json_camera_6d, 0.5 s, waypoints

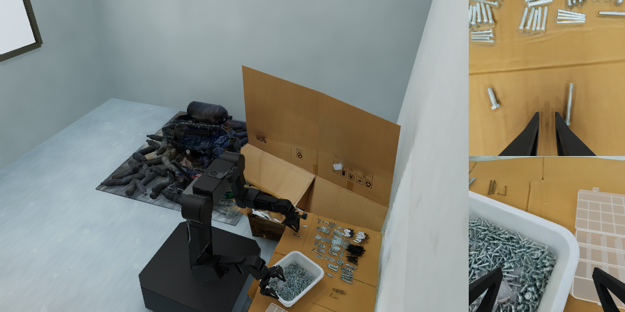R 214 621 1659, 71 69 10, -41 53 -74, 99. L 368 432 2079, 44 85 29, -48 50 -72, 17. Camera 1546, 0 -83 -56
{"right": {"position": [0.214, 0.621, 1.659], "rotation": [0.570, -0.485, -0.663, -0.411, 0.531, -0.741], "gripper": 0.099}, "left": {"position": [0.368, 0.432, 2.079], "rotation": [0.756, -0.181, -0.629, -0.480, 0.500, -0.721], "gripper": 0.017}}

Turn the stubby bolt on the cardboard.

{"right": {"position": [0.214, 0.621, 1.659], "rotation": [0.570, -0.485, -0.663, -0.411, 0.531, -0.741], "gripper": 0.099}, "left": {"position": [0.408, 0.398, 2.102], "rotation": [0.842, -0.399, -0.362, -0.091, 0.557, -0.826], "gripper": 0.018}}
